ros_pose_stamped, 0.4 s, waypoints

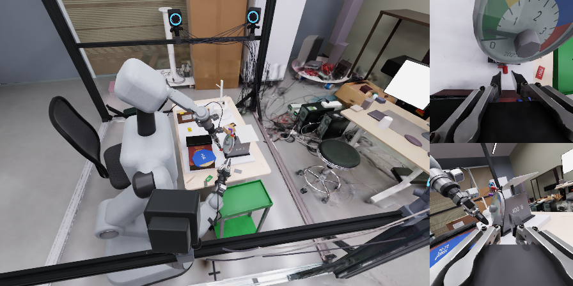R 412 124 95, 53 83 13, 81 -46 -35, 17. L 388 274 63, 34 -21 -92, 7 -97 25, 21. Camera 126 -650 1070, 17 68 -71, 97 -23 1
right_pose: {position: {x: 0.4120, y: 0.1240, z: 0.0947}, orientation: {x: -0.624, y: -0.208, z: -0.586, w: 0.474}}
right_gripper: {position: 0.0169}
left_pose: {position: {x: 0.3883, y: 0.2740, z: 0.0625}, orientation: {x: 0.978, y: 0.057, z: 0.165, w: 0.119}}
left_gripper: {position: 0.0212}

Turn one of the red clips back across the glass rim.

right_pose: {position: {x: 0.4120, y: 0.1240, z: 0.0948}, orientation: {x: -0.624, y: -0.208, z: -0.586, w: 0.474}}
right_gripper: {position: 0.0176}
left_pose: {position: {x: 0.3953, y: 0.2690, z: 0.0399}, orientation: {x: 0.978, y: 0.057, z: 0.158, w: 0.121}}
left_gripper: {position: 0.0000}
